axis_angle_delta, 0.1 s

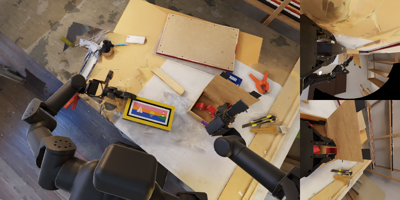R 508 -379 120, 66 -38 -64, -50 -86 0, 29. L 390 136 60, 14 -98 -14, 2 -14 99, 57. Camera 158 -38 957, 27 9 -96, 36 -93 1

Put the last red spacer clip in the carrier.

right position: 0.1 0.0 -0.4; rotation: -0.51 -0.86 0.02 0.1; gripper: 0.0
left position: 0.0 0.0 0.0; rotation: -0.89 -0.25 0.37 0.1; gripper: 1.5
